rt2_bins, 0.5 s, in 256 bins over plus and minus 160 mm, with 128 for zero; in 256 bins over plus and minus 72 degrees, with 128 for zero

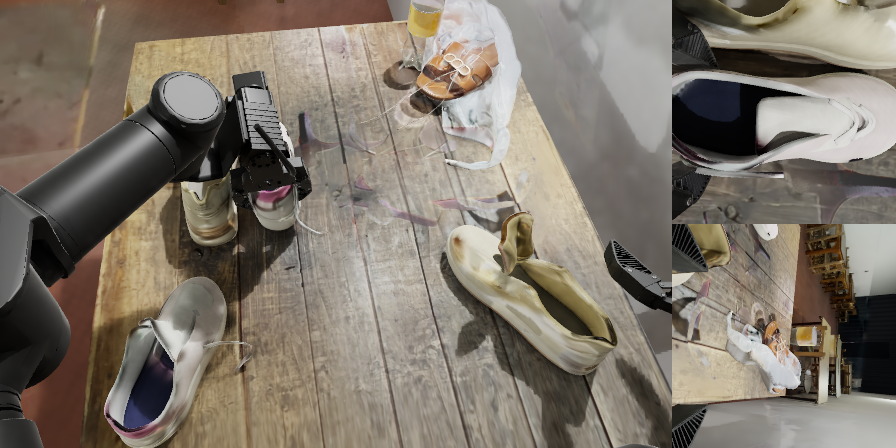R 368 -350 201, 93 22 -31, 23 -97 -1, 108. L 568 120 46, 18 1 -98, 7 -100 0, 79. Camera 159 77 714, 46 -7 -89, -15 -99 0

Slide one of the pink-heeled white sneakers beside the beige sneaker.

0 128 128 128 128 128 128 0 129 128 128 128 128 129 32
